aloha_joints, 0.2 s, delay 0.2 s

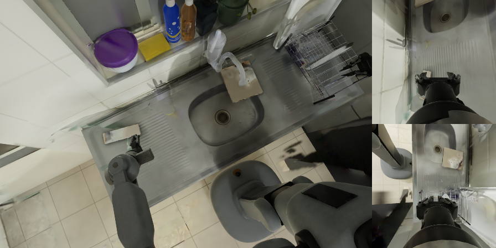R joints -72 -38 21 105 40 -3 -57, 396 -441 257, 19 8 -98, 98 -1 19, 18. L joints 121 20 -57 -82 -25 -5 46, 533 463 109, 33 -20 -92, -94 4 -35, 87. Camera 362 340 1076, 17 -10 -98, -46 -89 1
[2.109, 0.346, -0.996, -1.428, -0.434, -0.096, 0.800, 0.85, -1.259, -0.668, 0.366, 1.833, 0.707, -0.050, -1.000, 0.18]

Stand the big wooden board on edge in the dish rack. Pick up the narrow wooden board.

[2.178, 0.480, -0.997, -1.381, -0.430, -0.010, 0.792, 0.86, -1.175, -0.676, 0.394, 1.929, 0.764, -0.120, -0.956, 0.18]
